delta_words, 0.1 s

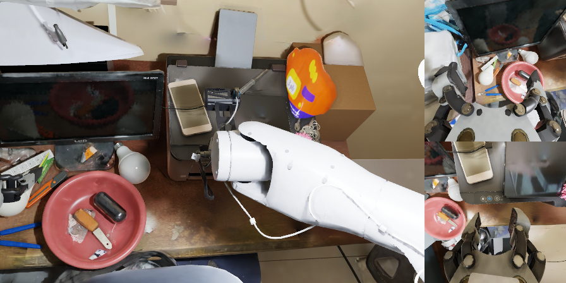R 147 768 374, 1 88 47, 100 -4 7, 58. L -263 732 297, 6 56 82, 100 1 -7, 121. Camera 1037, 15 88 45, 99 -16 0

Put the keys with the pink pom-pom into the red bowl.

R right 26 up 1 away 8 cw 5 close 1
